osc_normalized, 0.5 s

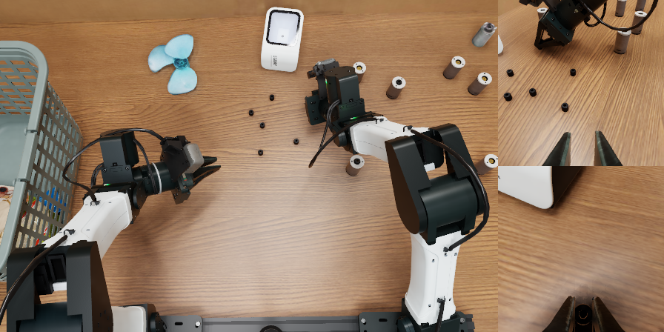R 519 -108 18, 70 21 -68, 28 -96 0, 11. L 312 123 125, 34 -87 -36, -93 -37 1, 13. Camera 33 29 902, 33 3 -94, -1 -100 -4

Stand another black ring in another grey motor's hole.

[0.009, -0.035, 0.258, -0.003, -0.001, -0.037, 1.00, 0.000, 0.000, 0.000, 0.000, 0.000, 0.000, 0.73]
